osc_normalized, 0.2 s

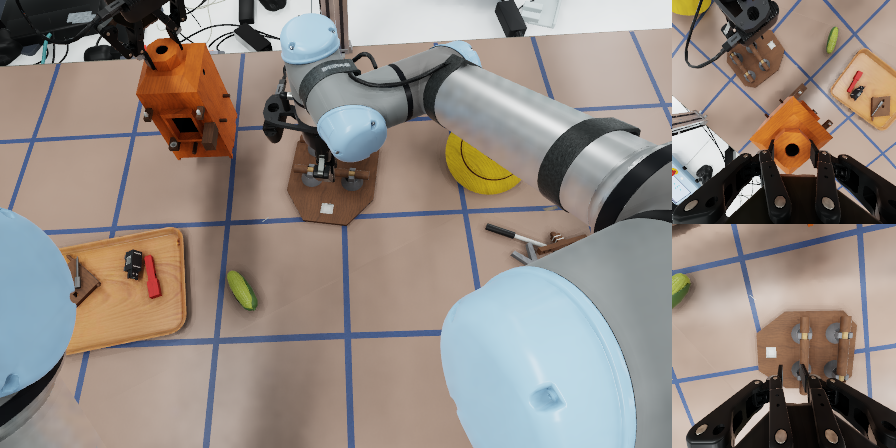R 612 18 89, -2 -1 -100, 99 -17 -1, 30. L 731 279 287, 1 0 -100, -69 72 -1, 53. Camera 166 -19 798, 42 4 -91, -3 -100 -5

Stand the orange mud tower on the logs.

[-0.041, 0.000, 0.000, 0.000, 0.000, 0.000, 0.33, -0.008, -0.047, 0.011, 0.000, -0.002, -0.006, 0.70]
